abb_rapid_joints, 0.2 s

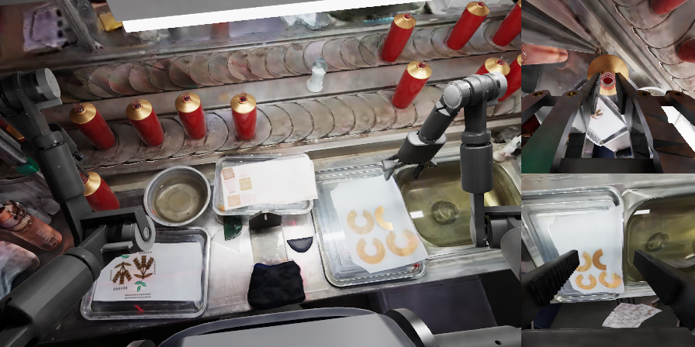R joints -58 63 89 -103 33 136 12, 443 -430 300, -7 -1 -100, -4 -100 2, 75. L joints -135 -104 82 -91 26 133 -31, 518 454 355, 0 5 -100, 71 -71 -3, 22. Camera 70 15 1171, 44 -5 -90, -11 -99 0
T_ROB_R: MoveAbsJ [-58.3,62.7,88.5,-102.5,32.6,135.6,11.7], vmax, fine, tool0;
T_ROB_R: g_MoveTo 74.8;
T_ROB_L: MoveAbsJ [-135.1,-103.7,82.2,-91.4,25.5,133.2,-31.3], vmax, fine, tool0;
T_ROB_L: g_MoveTo 21.6;

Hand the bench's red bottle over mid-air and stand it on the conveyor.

T_ROB_L: MoveAbsJ [-135.3,-103.7,82.3,-91.4,25.5,133.3,-31.3], vmax, fine, tool0;
T_ROB_L: g_MoveTo 0.0;
